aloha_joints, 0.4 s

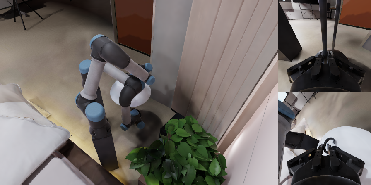R joints -159 -62 112 -119 -48 -75, 335 201 583, -50 53 -69, 84 12 -52, 15. L joints -238 5 86 -118 -68 -170, 329 156 97, -13 90 -42, 99 15 0, 12. Camera 45 -1008 1660, 22 66 -72, 95 -32 0
[-4.156, 0.085, 1.501, -2.059, -1.192, -2.959, 0.14, -2.776, -1.074, 1.959, -2.071, -0.829, -1.311, 0.18]

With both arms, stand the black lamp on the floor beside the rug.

[-4.173, 0.123, 1.461, -2.043, -1.200, -2.960, 0.00, -2.797, -1.068, 1.988, -2.110, -0.827, -1.304, 0.00]
